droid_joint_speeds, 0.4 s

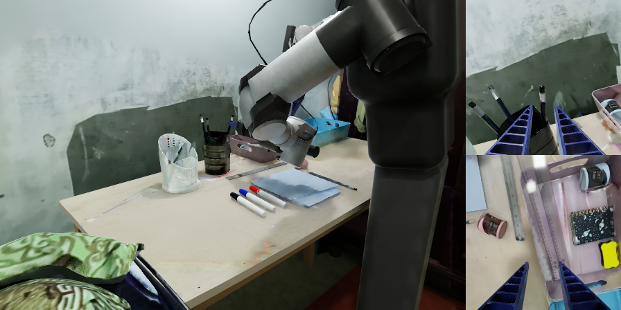R joints 85 -141 -84 -91 -112 60 -129, 427 -286 171, 10 24 -97, 91 -42 0, 40. L joints -61 21 -96 -85 -46 84 -11, 500 -32 171, 97 -23 9, -19 -93 -31, 30. Camera -187 873 435, 58 -75 -32, -80 -60 -1

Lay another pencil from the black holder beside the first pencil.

[0.00, 0.00, 0.00, 0.00, 0.00, 0.00, 0.00, 0.61, -0.02, 0.00, 0.02, 0.08, 0.00, -0.09, -0.05, 0.71]
